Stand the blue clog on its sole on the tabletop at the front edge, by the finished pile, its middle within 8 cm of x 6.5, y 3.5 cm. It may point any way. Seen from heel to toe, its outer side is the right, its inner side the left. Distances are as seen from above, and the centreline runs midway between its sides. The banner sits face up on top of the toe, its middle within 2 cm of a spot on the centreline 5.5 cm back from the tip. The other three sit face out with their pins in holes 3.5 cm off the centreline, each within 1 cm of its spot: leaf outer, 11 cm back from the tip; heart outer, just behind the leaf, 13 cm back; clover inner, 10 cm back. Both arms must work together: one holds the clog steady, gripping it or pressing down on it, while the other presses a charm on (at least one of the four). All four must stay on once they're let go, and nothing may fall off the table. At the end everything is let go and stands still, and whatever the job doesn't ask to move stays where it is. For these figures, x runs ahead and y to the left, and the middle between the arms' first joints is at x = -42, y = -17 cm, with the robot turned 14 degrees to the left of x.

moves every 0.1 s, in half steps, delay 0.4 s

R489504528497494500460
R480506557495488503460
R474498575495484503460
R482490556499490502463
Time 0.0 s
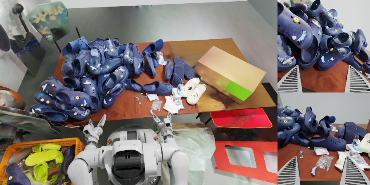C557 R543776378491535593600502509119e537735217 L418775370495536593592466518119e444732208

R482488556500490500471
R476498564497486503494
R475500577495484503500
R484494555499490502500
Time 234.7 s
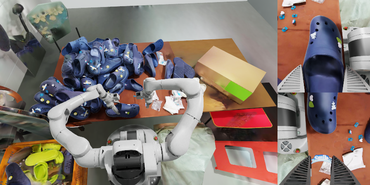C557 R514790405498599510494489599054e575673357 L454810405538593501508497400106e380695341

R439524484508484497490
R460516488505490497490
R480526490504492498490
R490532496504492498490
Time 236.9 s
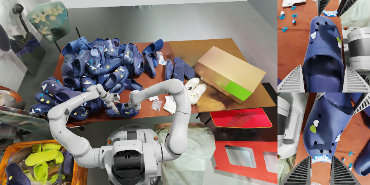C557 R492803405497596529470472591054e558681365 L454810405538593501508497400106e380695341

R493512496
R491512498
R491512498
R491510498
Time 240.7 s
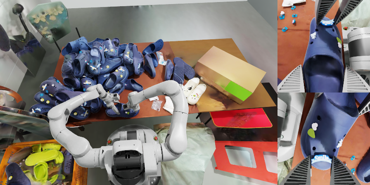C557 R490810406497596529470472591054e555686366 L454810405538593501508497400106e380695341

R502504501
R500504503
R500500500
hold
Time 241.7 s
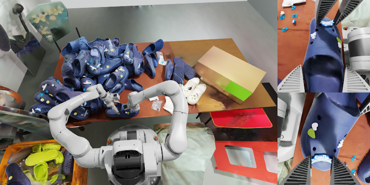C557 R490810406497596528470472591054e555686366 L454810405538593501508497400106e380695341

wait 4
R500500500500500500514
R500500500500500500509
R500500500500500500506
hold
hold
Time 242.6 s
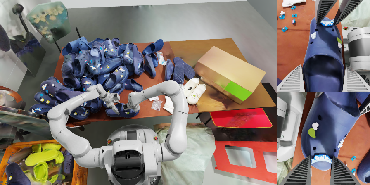C557 R490810406497596529469472591056e555686366 L454810405538593501508497400106e380695341

hold
R499478492 L502500501503498500516
R500454484 L502500501503498500516
R508440485 L502500501500500500511
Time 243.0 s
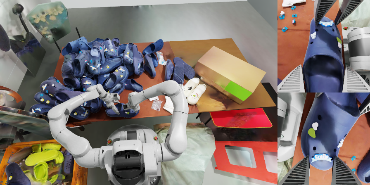C557 R490810406497596529469472591063e555685366 L454810405538593501508497400106e380695340

R518440486
R523450489 L501468498
R525456490 L501438496
R525466490 L501428498
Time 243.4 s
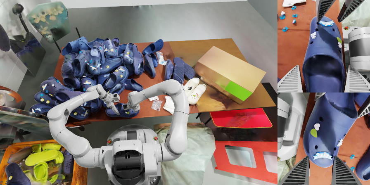C557 R491804404497596528469472591063e557681365 L454810405537593502509498400119e379694340

R526468491 L501426493
R531472490 L501428487
R529474491 L499432489
R520482496e513472488 L499456492
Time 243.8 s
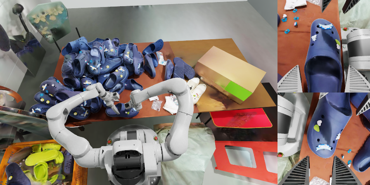C557 R495795401497596529469472591063e563675363 L454802405537593501508498400119e378691339

R514486499e508474488 L499462492
R510484498 L502464489
R511486494 L502462491
R511490494 L501470490
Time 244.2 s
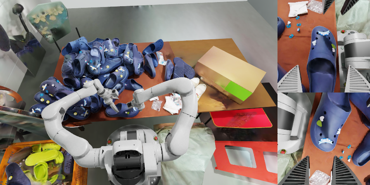C557 R500790400497596529470472591063e567670360 L454791403537593502508498400119e377685337

R510494495 L501474493
R505494497 L501478493
R504496498 L502482494
R504496498 L504484493
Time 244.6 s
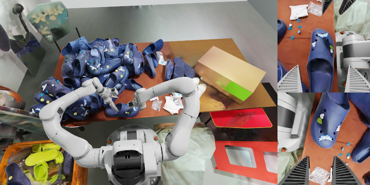C557 R502787399497596529469472591063e569667358 L454785402537593502508498400119e376683335

R504496498 L504484493
R504496498 L502484491
R504498501 L501484493
R503498500 L502488494
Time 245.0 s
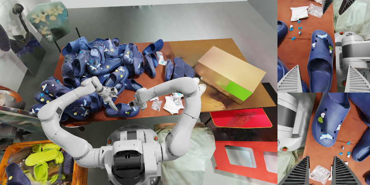C557 R504786398497596529470472591063e570666357 L453783401537593502508498400119e375681334

R500500500 L504492495
L504496495
L504496495
L504496495e501488498
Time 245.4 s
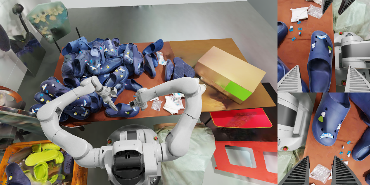C557 R504785398497596529470472591063e571665357 L453781401537593502508498400119e375680334

L503496497e501488498
L502492507
L503494505
L503496503
L503496503
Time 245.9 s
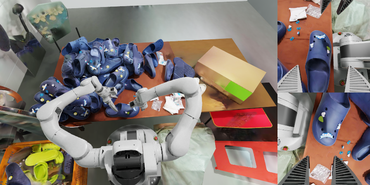C557 R504785398497596529470472591063e571665356 L453781399537593500508497400119e375680334

L503498503
L503498503
hold
hold
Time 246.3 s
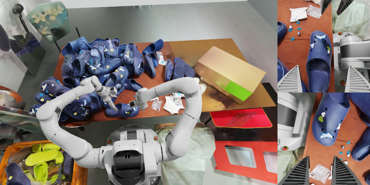C557 R504785398497596529469472591063e571665356 L453780400537593501508497400119e375679334

hold
hold
hold
hold
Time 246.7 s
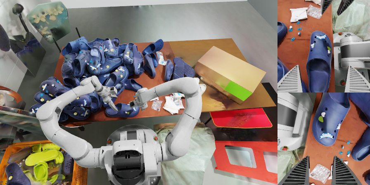C557 R504785398497596529469472591063e571665356 L453780400537593501508498400119e375679334

hold
hold
hold
hold
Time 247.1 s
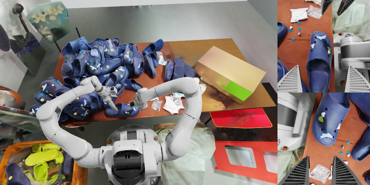C557 R504785398497596529469472591063e571665356 L454780400538593501508498400119e375679334

hold
hold
hold
hold
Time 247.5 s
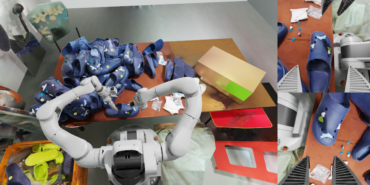C557 R504785398497596529469472591063e571665356 L454780400538593501508498400119e375679334

done
